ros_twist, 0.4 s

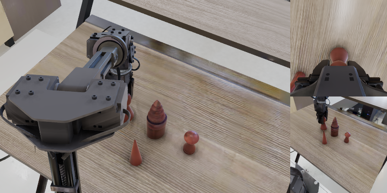R 316 136 58, 0 0 -100, 98 21 0, 29. Camera -27 -108 585, 55 31 -78, 49 -87 0

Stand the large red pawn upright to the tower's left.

twist: {linear: {x: 0.001, y: 0.005, z: 0.003}, angular: {x: 0.01, y: -0.01, z: -0.03}}
gripper: {position: 0.051}
